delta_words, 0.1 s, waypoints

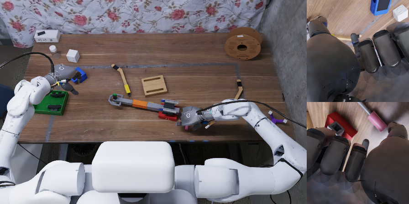R 169 1207 552, 7 97 25, 93 3 -37, 47, tips -58 -134 237, -55 -191 237, -23 -145 131, -4 -146 130, 13 -153 123. L -361 1027 666, 1 100 1, -1 -1 100, 55, tips -66 141 220, -66 206 219, -29 158 121, -10 158 117, 5 162 110. Camera 1252, 0 87 50, 100 0 0

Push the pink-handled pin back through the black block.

R right 2 away 3 ccw 4 open 3t500499500i500500500l500500500 L up 1 tipaway 0 open 3t500501500i500500500r500500500
